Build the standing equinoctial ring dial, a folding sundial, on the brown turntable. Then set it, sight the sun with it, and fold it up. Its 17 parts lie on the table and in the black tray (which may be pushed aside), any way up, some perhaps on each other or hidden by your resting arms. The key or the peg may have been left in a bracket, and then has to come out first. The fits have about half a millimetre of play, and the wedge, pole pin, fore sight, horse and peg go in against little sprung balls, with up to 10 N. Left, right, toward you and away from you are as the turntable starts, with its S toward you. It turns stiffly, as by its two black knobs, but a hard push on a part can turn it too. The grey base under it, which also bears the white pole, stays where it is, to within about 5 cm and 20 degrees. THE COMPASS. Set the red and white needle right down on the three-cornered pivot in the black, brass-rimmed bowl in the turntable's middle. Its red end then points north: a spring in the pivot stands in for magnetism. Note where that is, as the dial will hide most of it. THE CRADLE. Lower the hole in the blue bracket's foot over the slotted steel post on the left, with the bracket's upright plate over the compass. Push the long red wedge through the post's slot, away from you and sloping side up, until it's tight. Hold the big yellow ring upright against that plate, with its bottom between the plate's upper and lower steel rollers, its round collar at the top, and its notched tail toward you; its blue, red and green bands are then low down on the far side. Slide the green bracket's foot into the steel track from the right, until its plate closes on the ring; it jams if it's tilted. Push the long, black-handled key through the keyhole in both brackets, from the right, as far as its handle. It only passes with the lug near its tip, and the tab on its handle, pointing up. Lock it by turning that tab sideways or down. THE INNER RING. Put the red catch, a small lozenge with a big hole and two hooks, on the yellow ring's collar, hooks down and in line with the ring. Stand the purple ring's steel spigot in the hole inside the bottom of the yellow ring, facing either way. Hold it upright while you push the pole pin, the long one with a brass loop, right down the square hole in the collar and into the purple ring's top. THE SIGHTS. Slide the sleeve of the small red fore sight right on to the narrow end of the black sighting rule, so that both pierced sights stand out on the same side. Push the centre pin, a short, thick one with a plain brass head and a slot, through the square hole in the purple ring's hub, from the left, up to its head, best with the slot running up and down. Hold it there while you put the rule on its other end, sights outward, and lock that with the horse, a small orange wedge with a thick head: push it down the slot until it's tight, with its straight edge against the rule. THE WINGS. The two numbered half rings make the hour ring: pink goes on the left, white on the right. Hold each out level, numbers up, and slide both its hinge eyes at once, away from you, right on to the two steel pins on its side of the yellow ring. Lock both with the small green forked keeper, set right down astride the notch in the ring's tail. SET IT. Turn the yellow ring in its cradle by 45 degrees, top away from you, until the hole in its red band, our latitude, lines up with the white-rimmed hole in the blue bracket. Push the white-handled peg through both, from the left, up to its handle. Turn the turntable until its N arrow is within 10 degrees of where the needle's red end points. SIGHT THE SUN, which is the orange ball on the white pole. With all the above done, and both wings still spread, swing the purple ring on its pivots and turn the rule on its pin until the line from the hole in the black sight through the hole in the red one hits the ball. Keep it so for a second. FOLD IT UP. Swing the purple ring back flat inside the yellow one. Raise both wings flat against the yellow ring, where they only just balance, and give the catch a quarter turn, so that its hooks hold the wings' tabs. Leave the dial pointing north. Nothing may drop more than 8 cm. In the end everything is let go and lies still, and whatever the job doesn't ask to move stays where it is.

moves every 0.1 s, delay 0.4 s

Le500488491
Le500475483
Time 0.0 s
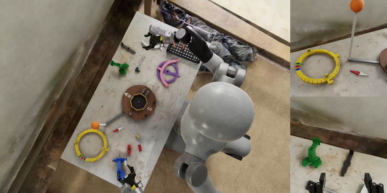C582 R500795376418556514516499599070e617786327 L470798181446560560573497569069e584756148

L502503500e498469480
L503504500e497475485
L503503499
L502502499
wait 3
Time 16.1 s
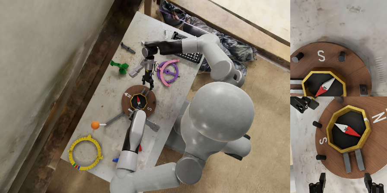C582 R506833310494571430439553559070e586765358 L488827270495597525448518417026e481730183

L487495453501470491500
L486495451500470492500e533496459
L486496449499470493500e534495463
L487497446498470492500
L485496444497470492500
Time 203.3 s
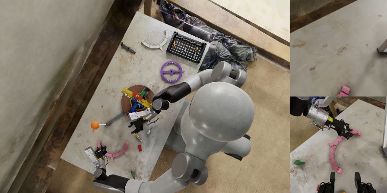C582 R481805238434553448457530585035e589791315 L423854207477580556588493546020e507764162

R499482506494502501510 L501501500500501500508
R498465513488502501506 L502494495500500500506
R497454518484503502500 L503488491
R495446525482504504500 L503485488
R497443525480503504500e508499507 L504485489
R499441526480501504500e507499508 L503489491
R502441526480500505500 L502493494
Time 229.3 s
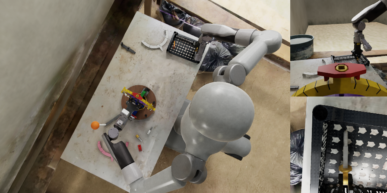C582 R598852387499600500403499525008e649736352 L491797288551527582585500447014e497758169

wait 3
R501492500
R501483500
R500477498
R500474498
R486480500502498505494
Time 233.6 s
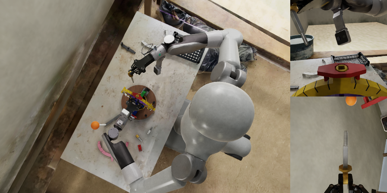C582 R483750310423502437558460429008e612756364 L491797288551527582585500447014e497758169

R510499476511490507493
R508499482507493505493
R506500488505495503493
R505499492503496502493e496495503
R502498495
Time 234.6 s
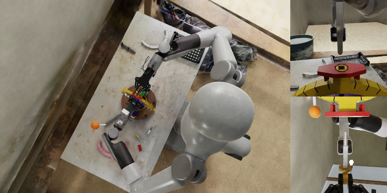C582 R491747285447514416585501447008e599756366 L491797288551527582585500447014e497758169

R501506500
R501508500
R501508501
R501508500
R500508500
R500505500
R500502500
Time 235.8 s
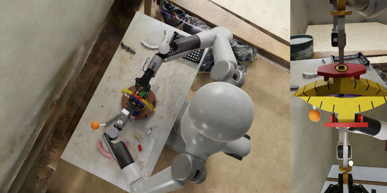C582 R491751285448514416585501447008e600756365 L491797288551527582585500447014e497758169

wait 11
R499500500501500500493
hold
hold
hold
hold
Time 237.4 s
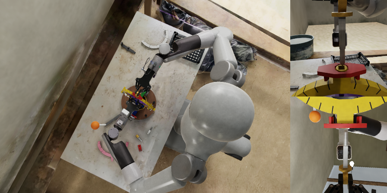C582 R492751285447515417584500446008e601756366 L491797288551527582585500447014e497758169

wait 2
R500503500
R500505500
R500506500
R500507500
R500507500
R500507500
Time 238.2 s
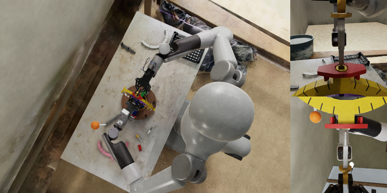C582 R491751285447515417584501446008e601756366 L491797288551527582585500447014e497758169

R500504500
R500502501
hold
hold
R500504500
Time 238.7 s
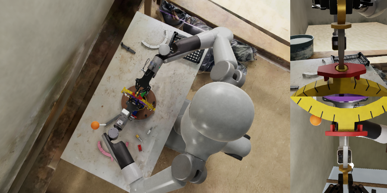C582 R491754285447515417584501446008e601757365 L491797288551527582585500447014e497758169

R500507500
R500508500
R500508500
R500508500
R500508500
R500508500
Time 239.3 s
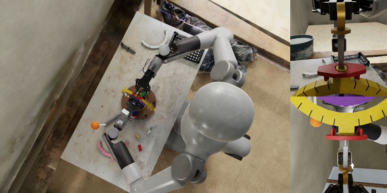C582 R491756285447515417584501446008e601757365 L491797288551527582585500447014e497758169

R500508500
R500509501
R500509501
R500506500
R500505500
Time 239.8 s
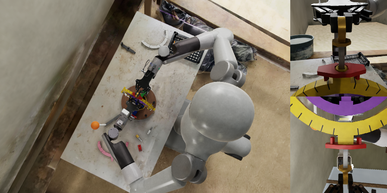C582 R491759285447515417584501446008e602758365 L491797288551527582585500447014e497758169

R500506500
R500505500
R500503500
R500503501e500496503
R500503501e500496503
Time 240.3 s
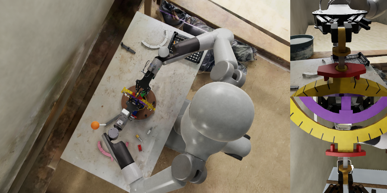C582 R491762285447515417584501446008e602758364 L491797288551527582585500447014e497758169

R500503501
R500503501
R500503501
R500503501
R500502501
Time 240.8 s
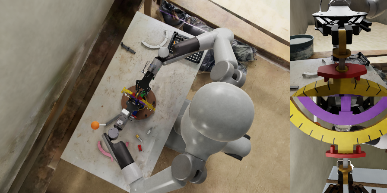C582 R491762285447515416585501447008e602758364 L491797288551527582585500447014e497758169

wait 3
R500503501
R500505501
R500507501
R500507500
R499504500
R499503500
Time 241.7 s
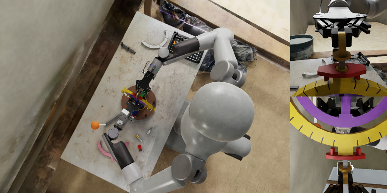C582 R491764285447515417584501446008e602758364 L491797288551527582585500447014e497758169

R500502501
R500502501
R500502501
R500502501
R500502501
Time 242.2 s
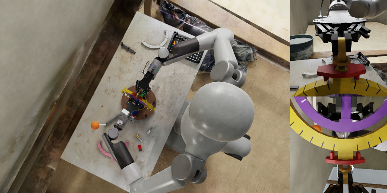C582 R491765285447515416585501447008e602758364 L492797288551527582585500447014e497758169

R500502501
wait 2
R500504500
R500507500
R499508500
R499506499
R500503499
R500502499
R500502499
R500502499
R500502499
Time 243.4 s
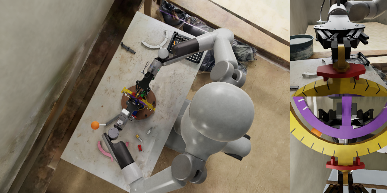C582 R491768285447515416585501447008e603759364 L492797288551527582585500447014e497758169

R500502499
R500502499
R500502499
R500502499
R500502499
R500502499
R500502499
R500502499
R500502499501501500517 L500500500499500501517
R500502499501501500517 L500500500499500501517
R501500499499500500513 L500499500500500500514
R500495498
R500495498
R500494497
R500494497
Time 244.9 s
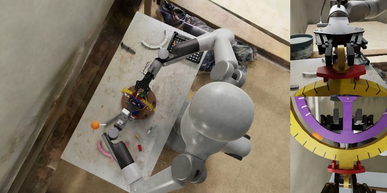C582 R491770286446517417584501445022e603759364 L492796288551528581585501447028e497758169

R505493504 L496498493
R509492511 L492496487
R513491519499501500500 L489496485
R515491521498502499500 L489496485
R519494532495508495477 L492496489
R523497541492514491477 L494497494
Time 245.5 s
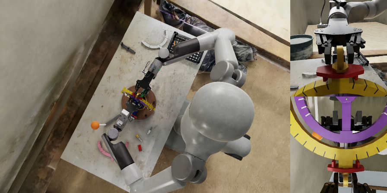C582 R492770288446516417584500446023e605757364 L491796287552527581584500446029e497757168

R527507548492516487488 L497498497
R529513551491515486500 L498499499
R529518552491517485500
R529522551491518483500 Le496494500
R530528547491519482500 Le495493500
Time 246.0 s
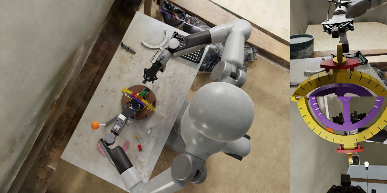C582 R501767305436514425574487434000e619740368 L488794281551527581585500447029e497755165

R528529546491521483500 L499502499
R527531542491522483500
R526532539491522483500
R524534535491523484500
R524536533491524484500
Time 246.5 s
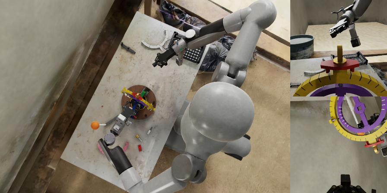C582 R515778333418523447540456419000e624706368 L487794281551527581584500446029e496753165

R524538529491525485500
R523540528492524485500
R522542525491524486500 Le496494501
R522544524491525487500 Le496494501
R523547524491526487500
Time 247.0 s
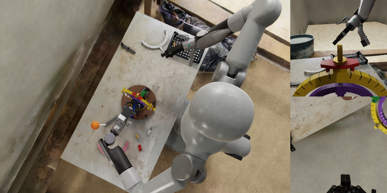C582 R528797354413544480487439422000e623697366 L487794281551527581585500447029e496753165

R523548523491526487500
R522549522492525488500
R522549521492525489500
R518543519492523490500
R514536518493520492500
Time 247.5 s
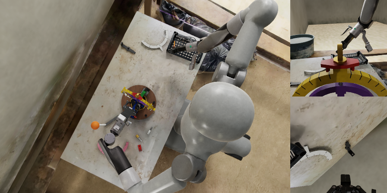C582 R542821370426566511439440449000e624704368 L487794281551527581585500447029e495752165

R507524514494515495500
R503516509495511496500
R499507505497507498500 Le496495501
R497503502498504499500 Le496494501
R497501500
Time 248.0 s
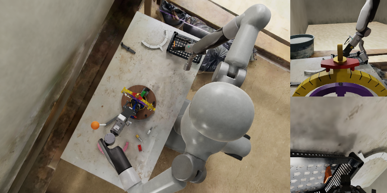C582 R555844382449582527414451486000e626719369 L487794281551527581585500447029e495751165

R495499499
R495499498
R495499498
R495499498
R495499498
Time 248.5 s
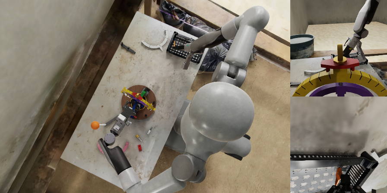C582 R557847384456585528411455495000e626722369 L487794281551527581585500447029e494750165

R496499498
R497499498
R498499498
R498499498
R498499498
R498499499
R498499499
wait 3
R497504500
R495509502
R494512504
R494512505
R493511504
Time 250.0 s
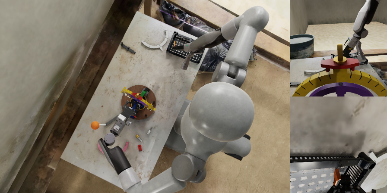C582 R555847384455585528411454496000e626723369 L487794281551527581585500447029e494750165

R493511504
R497508507
R502504509
R503501507
R503501506
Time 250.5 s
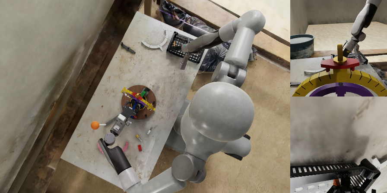C582 R552853386455585528411454496000e626729369 L487794281551527581585500447029e494750165

R504501507
R506500509
R506500508
R506500507
R506500507
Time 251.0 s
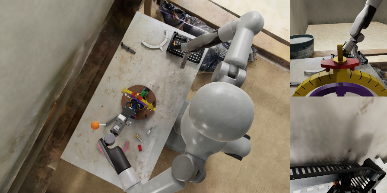C582 R552854388455585527411454496000e626731368 L487794281551527581585500447029e494750165

R505501505
R504501503
R503501501
R502501501
R502501501
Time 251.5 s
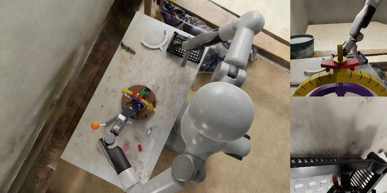C582 R554854391455585528411454496000e626730369 L487794281551527581585500447029e494750165

R503501501
R503501501
R502501501
R502501501
R502501501
R502501501
R502501501
R502501500
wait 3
R504494497
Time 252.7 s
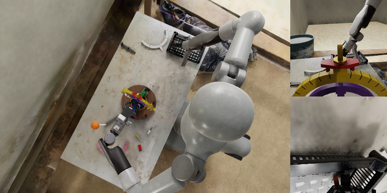C582 R554854392455585528411454496000e626730369 L487794281551527581585500447029e494750165

R507487494
R507483493
R508484493
R505489495
R504493496
R502496498
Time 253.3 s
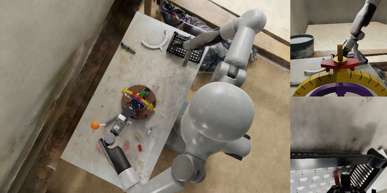C582 R556851390455585528411454497000e626726369 L487794281551527581585500447029e494750165

hold
hold
hold
hold
R493496504501502502530
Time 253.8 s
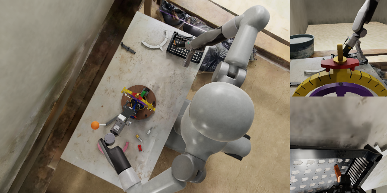C582 R558847388455585528411454496000e626721369 L487794281551527581585500447029e494750165

R486491509502503504530
R473483517503505507523
R465478524504507509506
R461473528504508511500
R461471529504509511500
R460467531504510512500
R459464531503510513500
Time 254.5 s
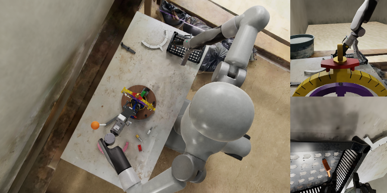C582 R552843393452581533414449500030e626721369 L487794281551527581585500447029e494750165

R457461530503511515500
R456461529502513517500
R454469519497515520500
R452477512493517522500
R458494500489517521500
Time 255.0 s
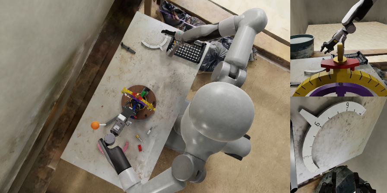C582 R533827408444568547427432511030e625726369 L487794281551527581585500447029e494750165

R464507492486517520500
R474522485483518517500
R480530481481518515500e487552479
R484533479479517513500e488550476
R486534479478518513500
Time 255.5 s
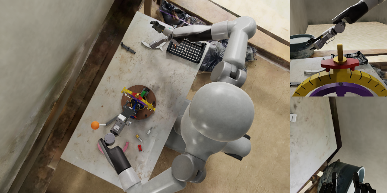C582 R512817415439553559462415536030e621741368 L487794281551527581585500447029e494750165

R479521483479517515500
R472512485480516516500
R469505487480516516500
R467504484479516516500
R468506479478515514500
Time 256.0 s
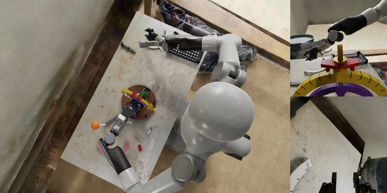C582 R502831406444559558501430571030e613765358 L487794281551527581585500447029e494750165

R468509472476514513500
R469507470478512511500
R471506469481510509500
R477503476486507507500
R483502481489505505500
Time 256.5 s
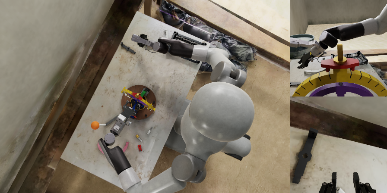C582 R487835397443565550538466586030e602779345 L487794281551527581585500447029e494750165

R490501490493503503500
R493501493496502502500
R497500497e495503493
R498499499
hold
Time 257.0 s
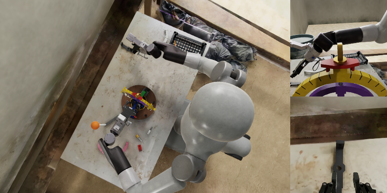C582 R476838385441570540552496585030e592785335 L487794281551527581585500447029e494750165

hold
hold
R491502504500500500511
R484504510500500500511
R472505516500500500507
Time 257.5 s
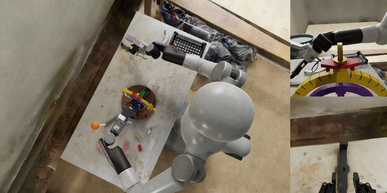C582 R475838384440570539554498584030e590786333 L487794281551527581585500447029e494750165

R464508521
R469508517
R478509512
R485511508
R488510506
